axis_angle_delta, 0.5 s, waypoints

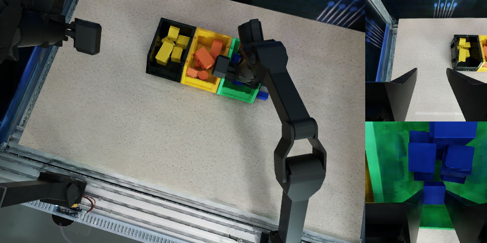R 471 -100 35, 16 6 -99, -4 -100 -7, 28. L 394 323 262, 56 -1 -83, -2 -100 0, 50. Camera 150 0 750, 19 5 -98, 26 -97 0

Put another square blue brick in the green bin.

right position: 0.0 0.0 0.7; rotation: 0.00 -0.11 0.99 0.5; gripper: 4.0
left position: 0.0 0.0 0.0; rotation: 0.37 -0.67 -0.65 0.1; gripper: 5.0
